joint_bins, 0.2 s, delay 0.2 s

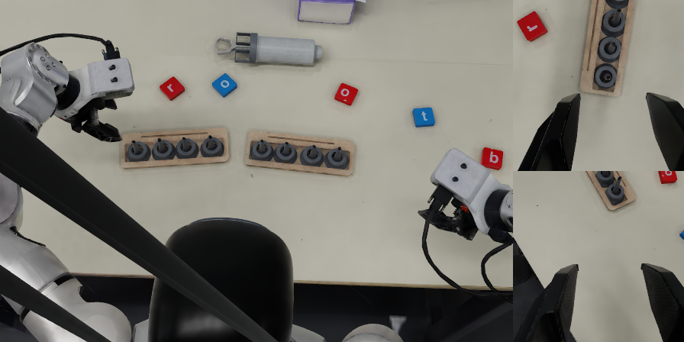R joints -119 -117 119 -13 54 15 55, 254 -249 154, 40 50 -77, 85 -51 11, 49. L joints -94 67 -91 35 -45 15 -75, 354 210 126, 10 -42 -90, -96 -28 2, 50. Camera -77 -31 955, 40 3 -91, 7 -100 0

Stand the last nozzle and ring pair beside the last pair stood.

128 128 128 128 128 128 128 154 127 128 127 127 131 130 128 153
